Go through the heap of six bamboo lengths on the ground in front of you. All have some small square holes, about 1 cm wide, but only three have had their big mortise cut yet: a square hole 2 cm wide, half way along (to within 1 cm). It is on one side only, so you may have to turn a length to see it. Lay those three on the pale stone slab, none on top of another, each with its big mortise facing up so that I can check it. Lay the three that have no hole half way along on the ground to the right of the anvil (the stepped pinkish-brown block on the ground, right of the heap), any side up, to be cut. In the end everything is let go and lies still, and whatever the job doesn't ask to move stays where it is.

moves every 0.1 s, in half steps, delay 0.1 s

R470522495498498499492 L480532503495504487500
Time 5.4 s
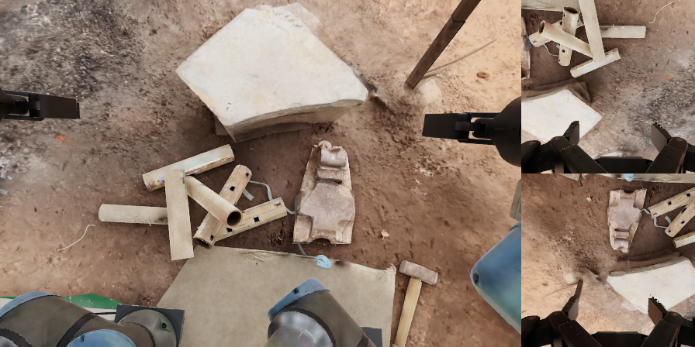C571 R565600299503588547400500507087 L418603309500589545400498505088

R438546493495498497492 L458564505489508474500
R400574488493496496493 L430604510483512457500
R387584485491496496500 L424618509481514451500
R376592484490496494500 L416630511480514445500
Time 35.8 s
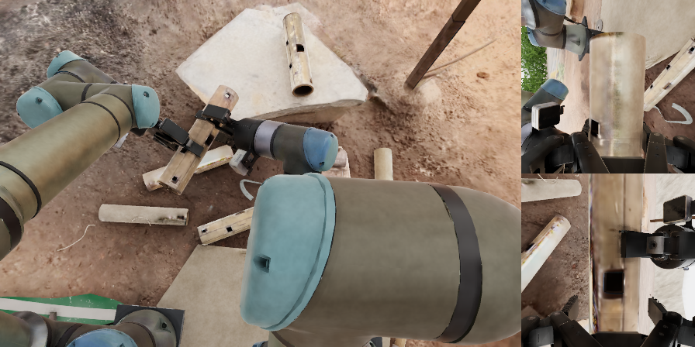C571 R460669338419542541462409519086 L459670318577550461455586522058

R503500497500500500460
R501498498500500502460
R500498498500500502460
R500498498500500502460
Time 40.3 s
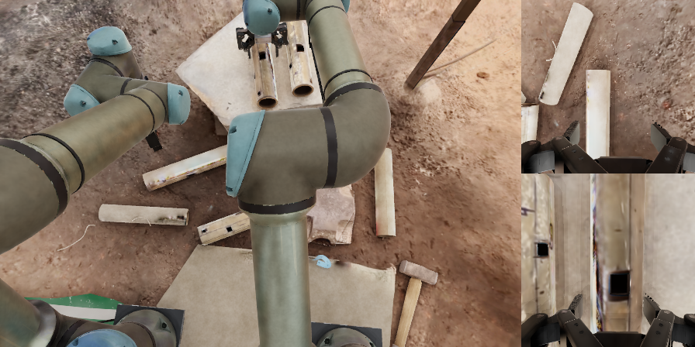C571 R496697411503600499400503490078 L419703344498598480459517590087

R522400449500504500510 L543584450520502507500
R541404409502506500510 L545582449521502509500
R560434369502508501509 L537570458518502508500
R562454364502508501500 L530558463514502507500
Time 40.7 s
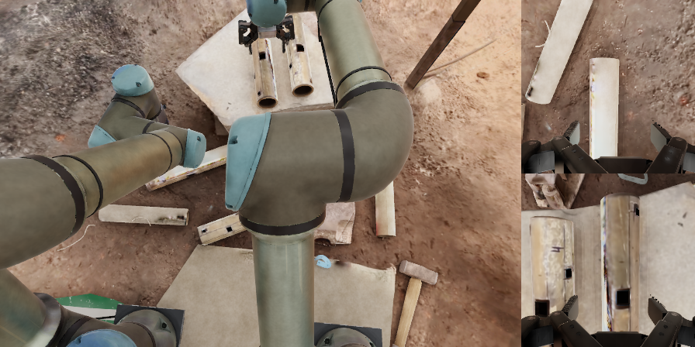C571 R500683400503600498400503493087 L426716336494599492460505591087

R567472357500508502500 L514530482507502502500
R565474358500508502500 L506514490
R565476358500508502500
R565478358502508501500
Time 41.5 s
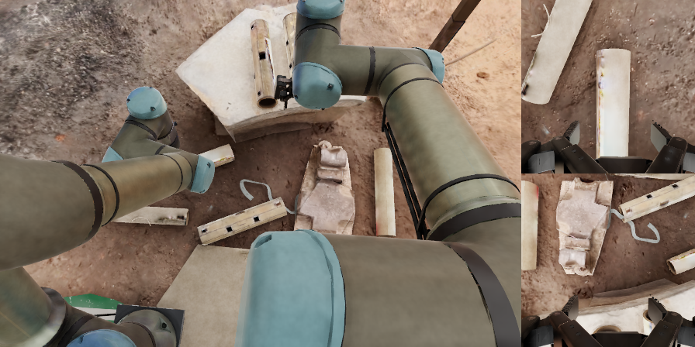C571 R523674349501600499400501502087 L429722333492600496460500592087

R558480372500506502500
R551482384502506501500
R539486412
R532490430502504500500
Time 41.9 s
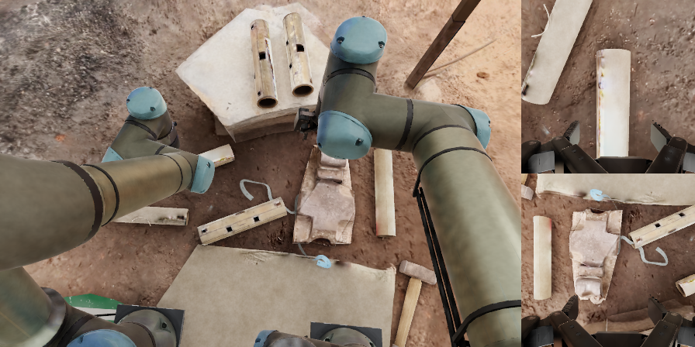C571 R533671326500600499400500506087 L429722333492600496460500592087

R516494465
R506498484
hold
hold
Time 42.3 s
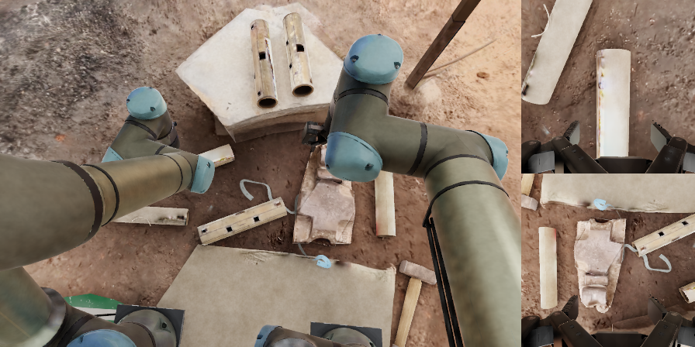C571 R536670320500600500400500508087 L429722333492600496460500592087

hold
L498528500
L496554501
L494568500
L496560499
L495554497
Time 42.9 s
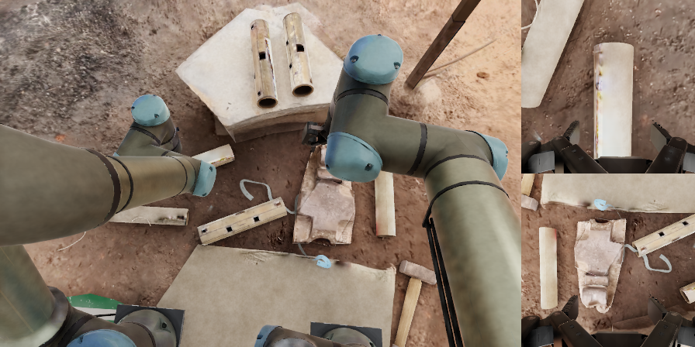C571 R536670320500600500400500508087 L428730333492600496460500592087

L495554497
L495548497
L498544499
L498522500502500500460
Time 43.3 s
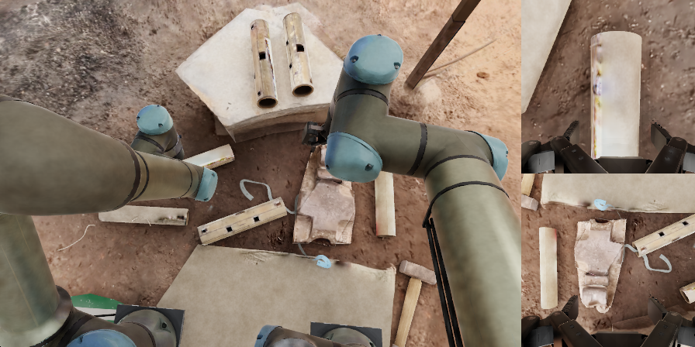C571 R536670320500600500400500508087 L428740332492600496460500592087

L500506502502500500460
L500494502502500500460
L501494504500500500460
L500496502500500500460
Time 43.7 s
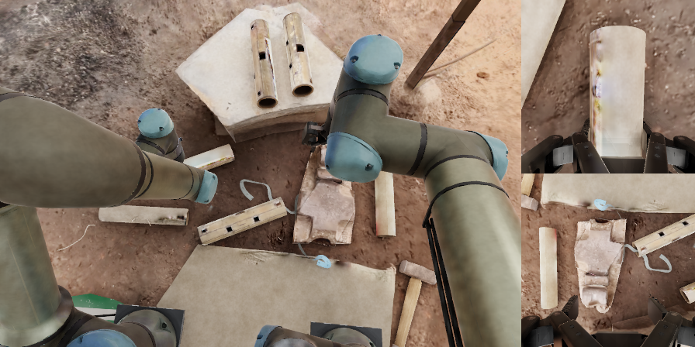C571 R536670320500600500400500508087 L427742332492600497460500592058

L501498504500500500460
L501496504502500500460
L501496504
hold
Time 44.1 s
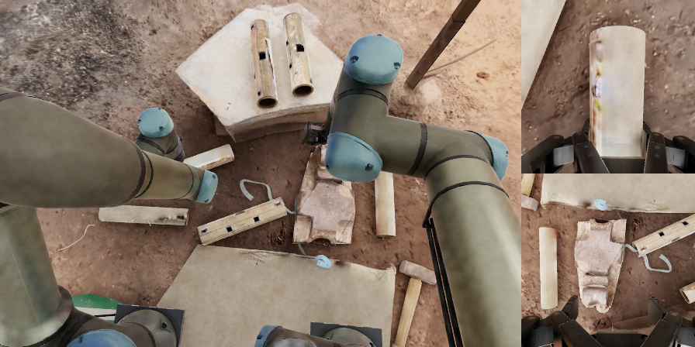C571 R536670320500600500400500508087 L427741332492600497460500592058

hold
hold
L488470501
L478440502
L472408503500498498490
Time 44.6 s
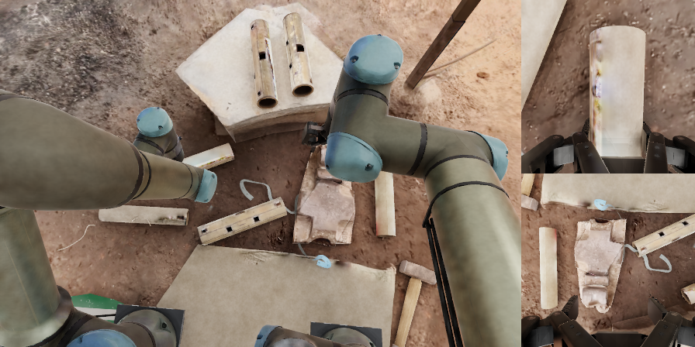C571 R536670320500600500400500508087 L427738332492600497460500592058

L477402500
L487388499499494496490
L498378500499494496490
L508366500499490494490
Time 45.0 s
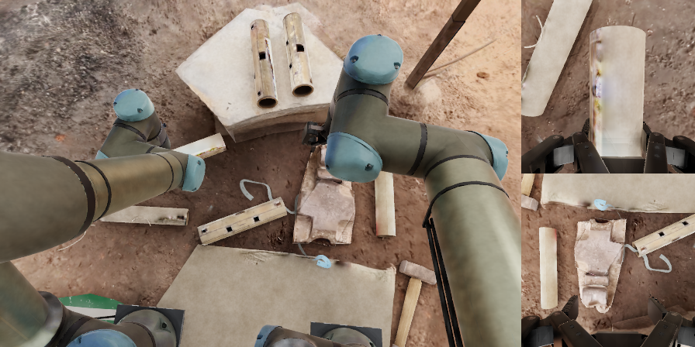C571 R536670320500600500400500508087 L423720332494600496459501591058

L512358499500490494490
L516354498500486492490
L518354499500486492490
R461496508503504518500 L522356498498486492490
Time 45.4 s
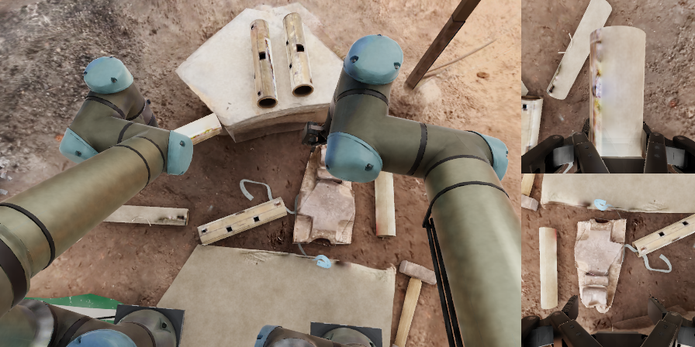C571 R536670320500600500400500508087 L425695332498600495452503588058

R420490516506506538500 L524356498498486492490
R369484527509510560500 L532358494497480488490
R350480534511510567500 L540358494498476486490
R336480538512512573500 L568386483492458475490
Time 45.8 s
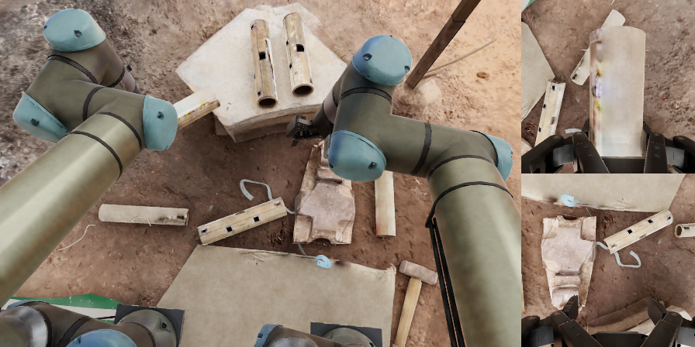C571 R521668323476597504404476511087 L430669331505600494443508582057

R338484535512512573500 L593412476485442467490
R342484534512512571500 L610482464478430460490
R343486534511510569500 L607530458474430461490
R361492529509508558500 L588574457473442468490
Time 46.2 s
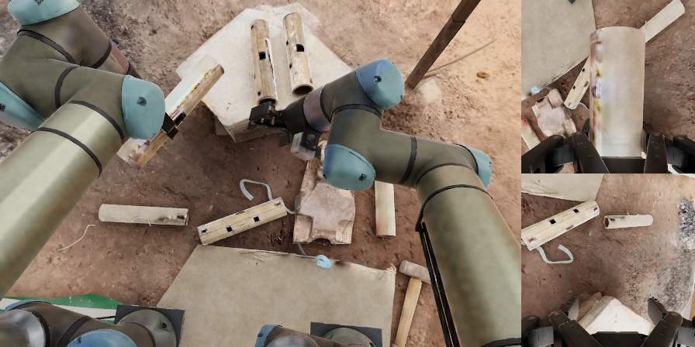C571 R492665329437577515425436514087 L446657327527596491422528556057

R378498525508506548500 L573578461474452471490
R404504520504504532500 L550568471481466480490
R416510517504504526500 L539554476484474486490
R428518516502502516500 L519530487490486492490
